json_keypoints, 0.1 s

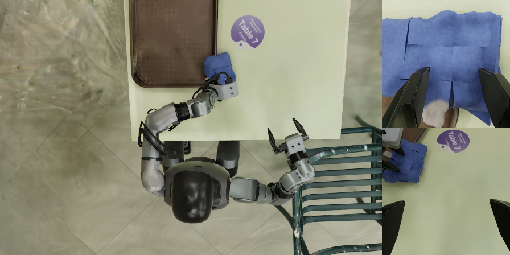R 173 -272 195, 73 36 -58, 39 -92 -7, 82. L 289 -67 47, 22 -31 -93, -96 -25 -14, 49. Camera 439 -4 1361, -23 3 -97, 2 -100 -3
{"right": {"points": [84.7, -315.4, 264.9, 152.5, -225.8, 198.9, 192.6, -319.1, 191.9]}, "left": {"points": [262.9, -30.7, 158.2, 255.9, -76.1, 42.1, 322.2, -58.5, 51.8]}}

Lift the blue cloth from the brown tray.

{"right": {"points": [84.6, -315.5, 264.9, 152.4, -225.8, 198.9, 192.6, -319.1, 192.0]}, "left": {"points": [263.0, -29.4, 155.2, 255.5, -75.2, 39.1, 322.4, -57.3, 48.8]}}
